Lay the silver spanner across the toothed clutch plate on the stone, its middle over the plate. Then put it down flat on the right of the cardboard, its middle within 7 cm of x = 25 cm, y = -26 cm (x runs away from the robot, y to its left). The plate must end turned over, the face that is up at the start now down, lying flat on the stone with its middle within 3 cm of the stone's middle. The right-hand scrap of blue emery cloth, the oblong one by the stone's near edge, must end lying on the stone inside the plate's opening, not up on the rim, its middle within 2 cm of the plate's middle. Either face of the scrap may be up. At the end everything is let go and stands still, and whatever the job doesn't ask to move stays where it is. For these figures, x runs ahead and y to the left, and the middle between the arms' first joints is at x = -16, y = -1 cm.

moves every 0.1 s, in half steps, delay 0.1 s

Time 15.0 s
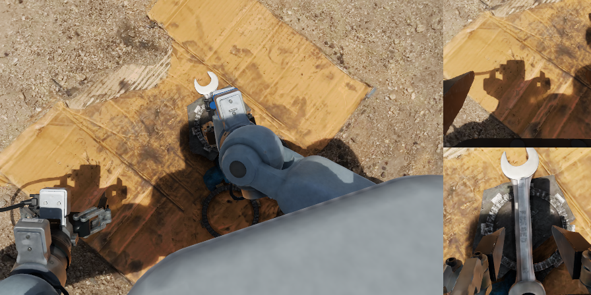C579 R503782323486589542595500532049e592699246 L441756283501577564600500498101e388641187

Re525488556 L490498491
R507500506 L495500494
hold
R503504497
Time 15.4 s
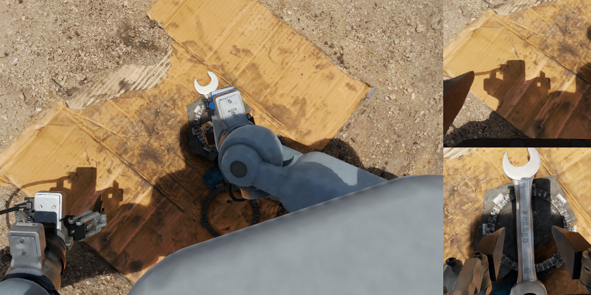C579 R503782323485589542595500532049e594698251 L439755282501577564600501498101e388639186

R503502497
hold
hold
hold
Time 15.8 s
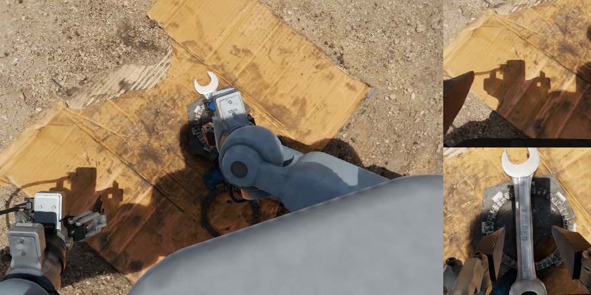C579 R503782323486590542595500532049e595698252 L439755282501577564600501498101e388639186

hold
hold
hold
R495530503
R491558503
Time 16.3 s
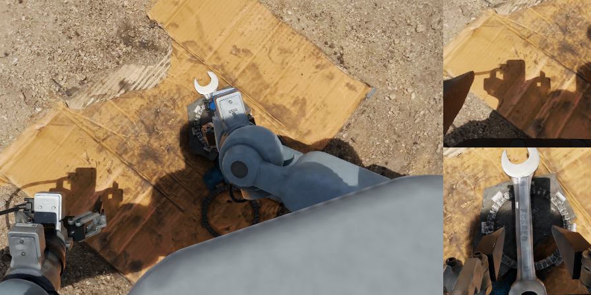C579 R503783323485589542595500532049e594698253 L439755282501577564600501498101e388639186

R493564504
R495550509e486498540
R497524510501500498460e496496534
R502508507501500498460
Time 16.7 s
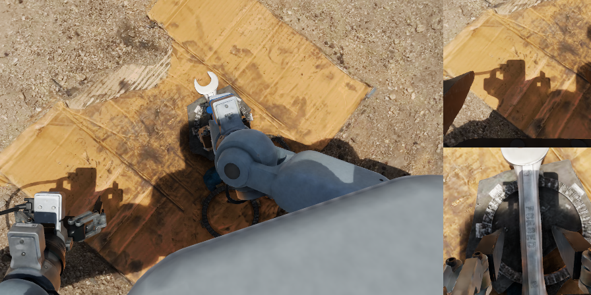C579 R501793325486590542595500531039e592698257 L439755282501577564600501498101e388639186

R500502500500500500461
R500502500500500500478
R500502500500500500478
R500502500500500500478
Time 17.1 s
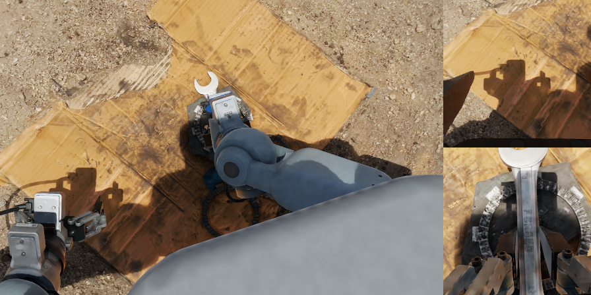C579 R501793325486590542595500531023e592698258 L439755282501577564600501498101e388639186

R508462502498498499490
R515422507
R532424524498498501490
R545452530498496501490e560468543
R558476530e562462552
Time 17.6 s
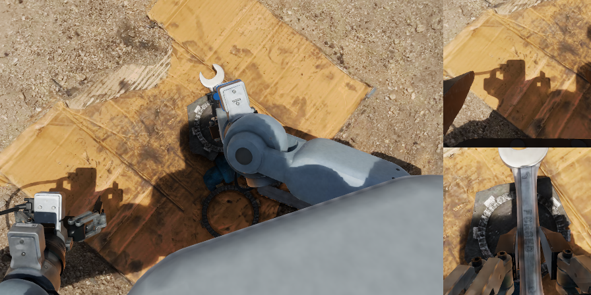C579 R509783326486591538594501533023e600695261 L439755282501577564600501498101e388639186

R556482536501496498490
R553490531
R559494532498496499490
R561494533e550454542
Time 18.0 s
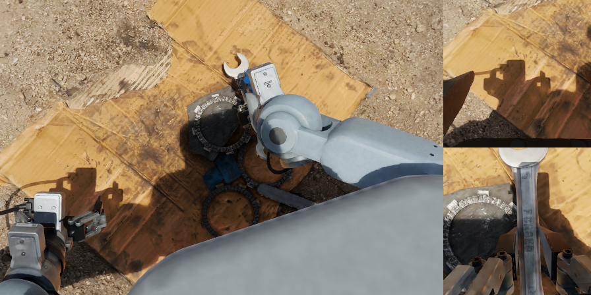C579 R521782332486592537594500535023e611687268 L439755282501577564600501498101e388639186

R561494533498496499490e551448547
R561492535
R557498532496496499490
R560504528496496499490e535456529
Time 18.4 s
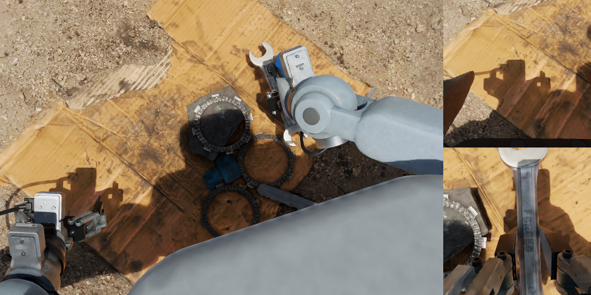C579 R531782337486593535593500537023e619680274 L439755282501577564600501498101e388639186

R564504536499498498490e534454533
R544524526
R521540513498498499490
R515544507496498499490
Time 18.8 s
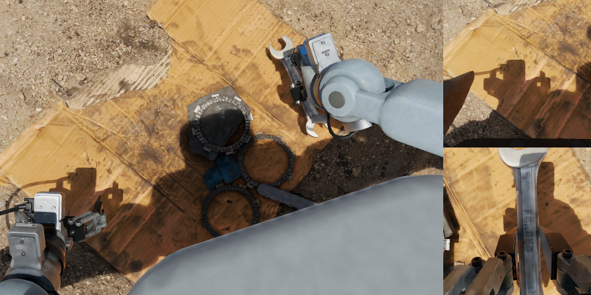C579 R542785342486593533592500539023e624674278 L439755282501577564600501498101e388639186

R512534508e491494522
R508524509501498498490e493490525
R505520506
R503518505
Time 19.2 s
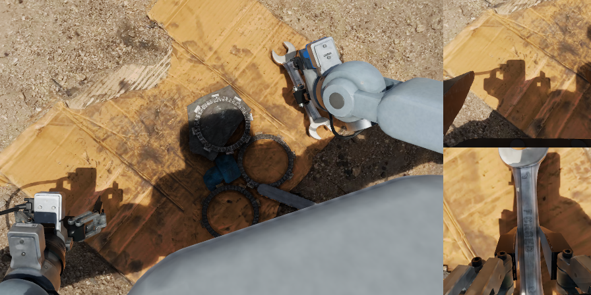C579 R545792343487594531592499540023e622674281 L439755282501577564600501498101e388639186

R497514503
R496512501
R495512503e493494517
R495514503e492494521
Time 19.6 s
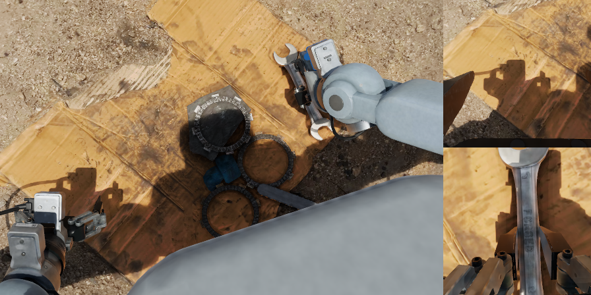C579 R545795343487594532592499540023e621674281 L439755282501577564600501498101e388639186

R497510503
R499504502
hold
hold
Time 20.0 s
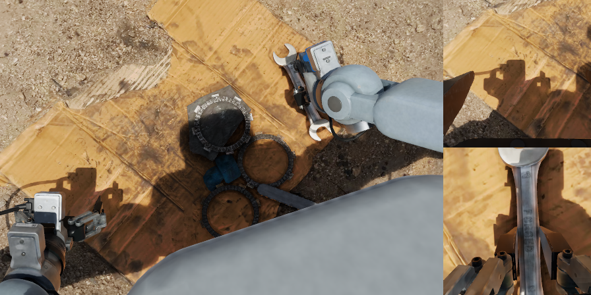C579 R545797343487594532592499540023e620673284 L439755282501577564600501498101e388639186

hold
R498500499498500499520
R498500499498500499520
R498500501500500500518
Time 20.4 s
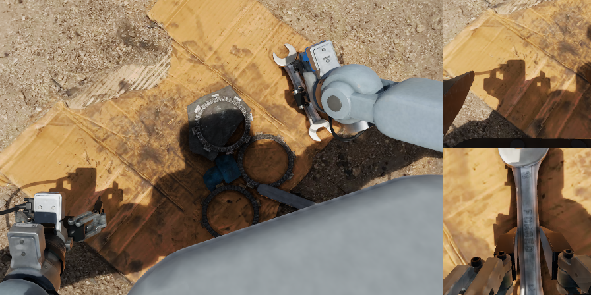C579 R544797343487594531592499540030e620674284 L439755282501577564600501498101e388639186

R498500499500500500506
hold
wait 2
R492468491499508502500
R484436485499518502500
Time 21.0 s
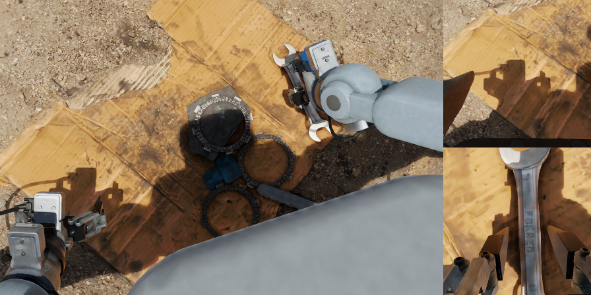C579 R544796343487594531592499539041e620674283 L439755282501577564600501498101e388639186

R468430474501528504500
R460444467500536506500
R453468455498538508495
R447480453500538508495
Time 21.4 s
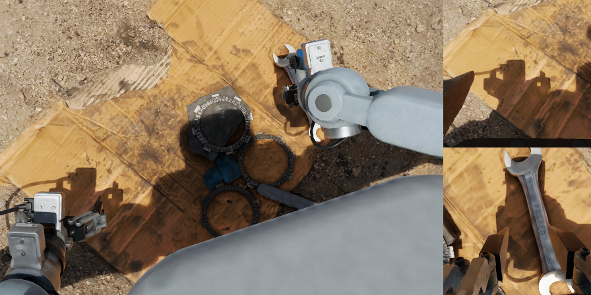C579 R540785339493594534598501517041e620676280 L439755282501577564600501498101e388639186

R447496447498538506494
R446506444498538506500
R446510444498538506500
R450512445499538504500
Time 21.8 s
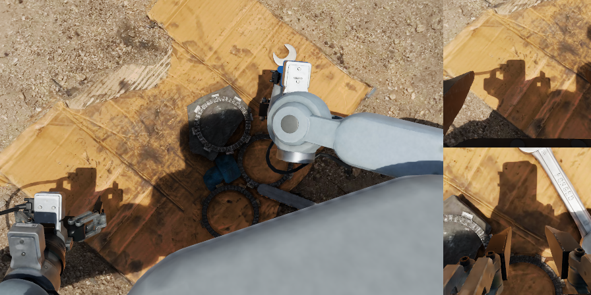C579 R529784329499594535599505489035e611685274 L439755282501577564600501498101e388639186

R454512451499534504495
R463512458499528504495
R472510467499524502500e456530464
R485506481498514499500e472518475
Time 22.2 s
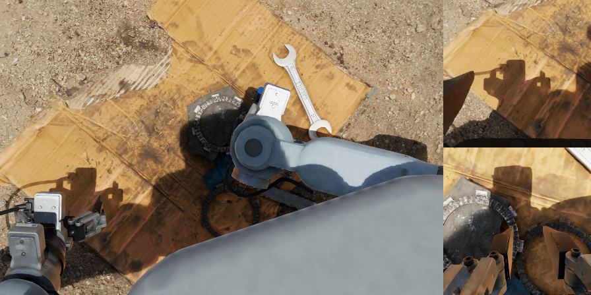C579 R521785320505594535594507467031e601693268 L439755282501577564600501498101e388639186

R489506482498512501500
R491506487500514500500
R484506483499512502500
R488504486499508502500
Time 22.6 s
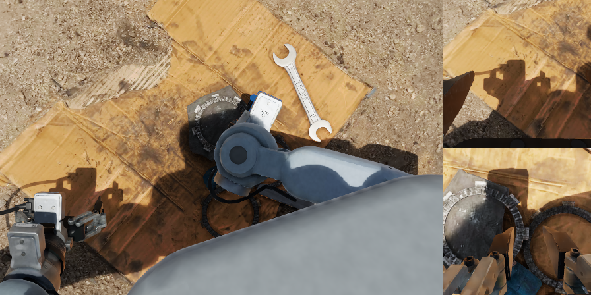C579 R518786317507594533590508458031e596696264 L439755282501577564600501498101e388639186

R493504488500508500500
R491504487500508500500
R489504486500508500500
R493504489500508500500
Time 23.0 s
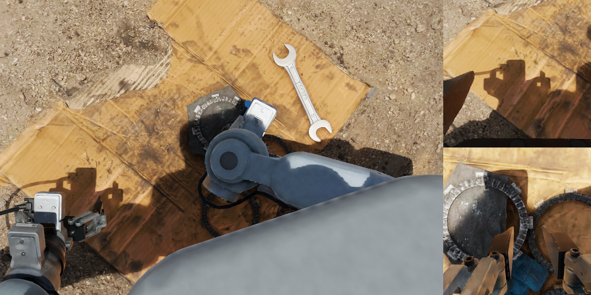C579 R515786315508594533588509453031e593697262 L439755282501577564600501498101e388639186

R496502493
hold
hold
hold
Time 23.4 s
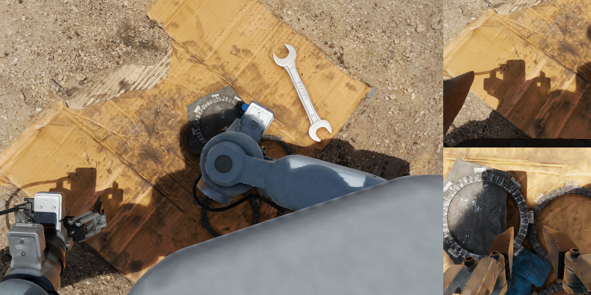C579 R514787314509594533587509451031e591698261 L439755282501577564600501498101e388639186

R502518507
R503530511
R505534512
R503526511
R502518509
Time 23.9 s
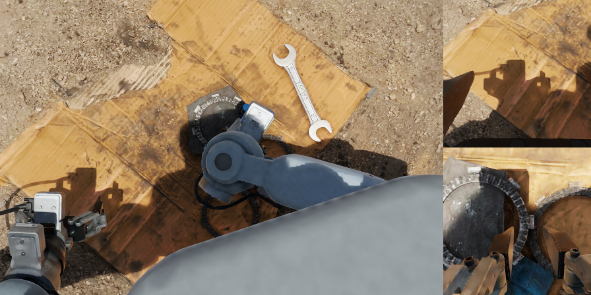C579 R515792315509594533586509451031e590698261 L439755282501577564600501498101e388639186

R502514507
R500512506
R500514506
R498514508e495498515
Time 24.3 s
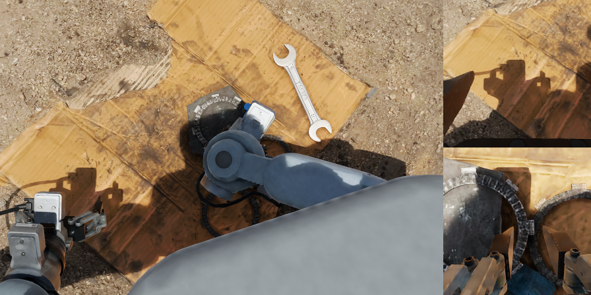C579 R516795316510594533586508450031e590698262 L439755282501577564600501498101e388639186

R500514508e495498517
R502510509
R505506504501500498469
R503502503501500498469
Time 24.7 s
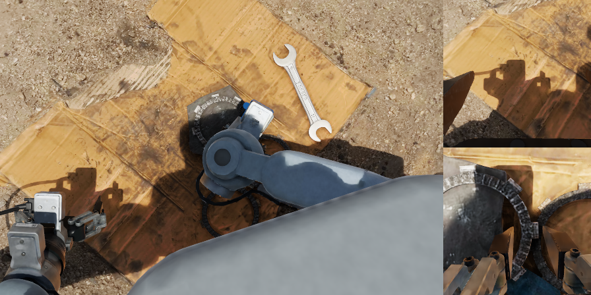C579 R515797317509594533586509450026e589698263 L439755282501577564600501498101e388639186

R499500502500500500480
R499500502500500500484
R499500502500500500484
R499500502500500500484
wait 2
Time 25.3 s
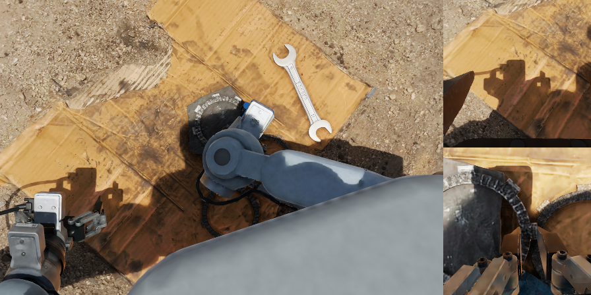C579 R516797317510594532586508450017e589698264 L439755282501577564600501498101e388639186

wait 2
R493474502502496509490 L515492513501500484495
R486448504503492518490 L530486526501500469495
R481450507504488528490 L525480537503500468491
R477464506504486535490 L524482538502500467493
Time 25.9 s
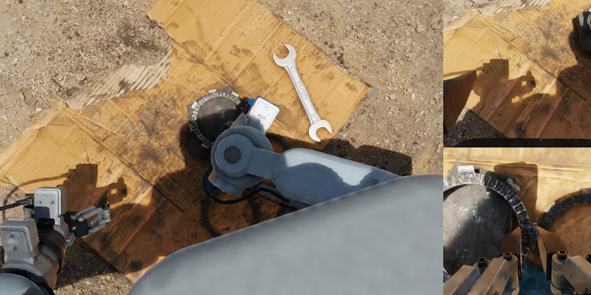C579 R513792319500594534587516454017e595696263 L445754284513576564599485498097e388637186

R484474504504486535490 L525484537500498466490
R484474504504486535490 L522482538502498467493
R482474505504486535490 L527484535502498467490
R484474506504486535490 L526484537502498467493
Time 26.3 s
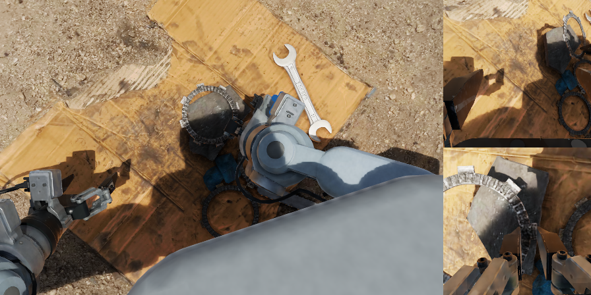C579 R507785320469588536583543465017e609690261 L452749291533569564591458499085e387638187

R484476506504484535490 L528484538500500465490
R486478506505484533490 L526486537500500466493
R488480507503486532490e532482484 L526486537502498467490
R489480507503486532490e523486486 L529486536502498465493
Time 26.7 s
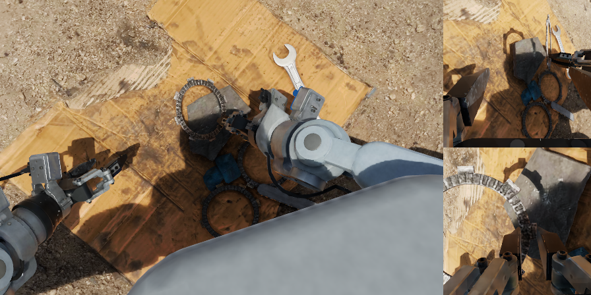C579 R502780321446577534574563476017e617686259 L458746297548560564579439498075e388642189

R491482510502488534490 L527488535500498465490
R491484510505488533490 L525488537500498466493
R491484508505486533490 L526486537500498466490e520550510
R489484507503486532490 L529486536500498466493e524554511
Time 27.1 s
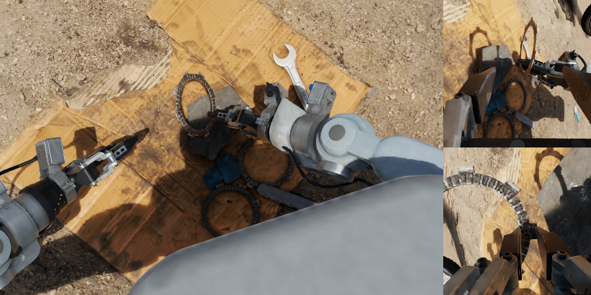C579 R496773322422556528554583486017e620685259 L466742304563544564558418499062e391651192

R490486514505486531490 L529486536500498465490
R486486511505486533490 L528488533500498465493
R483484509503486532490 L527488535500498465491
R484486510503486532490 L527488535500498466494
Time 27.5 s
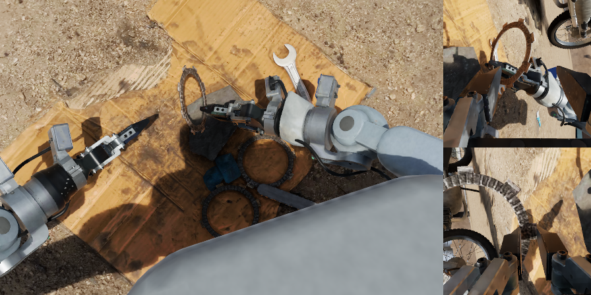C579 R492768324408534520533594493017e616686263 L473738311572526565534406499052e395660196

R493494508503492518490 L514496523499498481500
R496500507502494513490 L513496520499498483493
R489490503503490520490 L516490522498500479494
R488492507503490520490 L522490523501500477495
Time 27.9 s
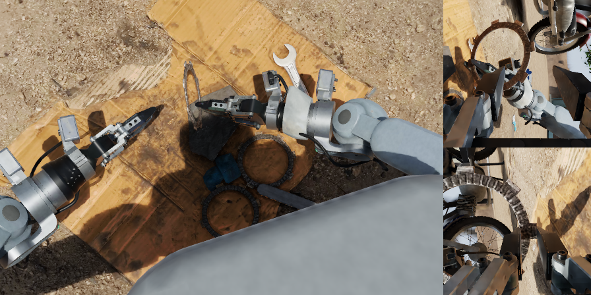C579 R490765325403520515520598497017e611688266 L477736314574516565521402500045e399666199

R496500507501496511490 L508498515502498488500
R498502506500498508490 L507502512498500491494
R494496500501496511490e479500527 L509496511499500489494
R493496502502494509490e476500532 L512494514500500487500
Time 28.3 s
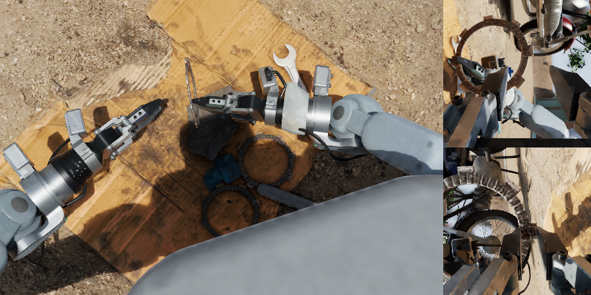C579 R489763326401510512509600498017e604690270 L479735317575508565511401500039e402671202

R496498501502494507490 L512498510500500487500
R494498500502494509490 L509498511499500489500
R492498500501494511490 L509498511499500489500
R495500503500498506490 L508496509500498492500
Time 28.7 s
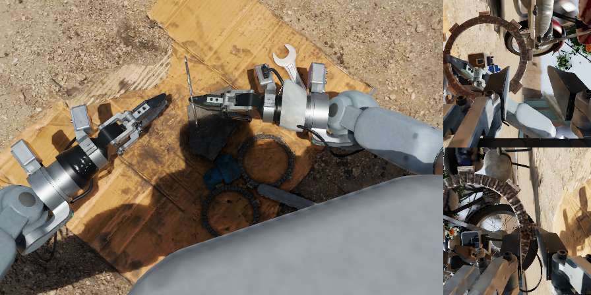C579 R487762326400502508502600500017e599691275 L481734319576502565503400500037e404674204

R501504502 L505500504
R502504499e502496509
Re502496509
R503502497
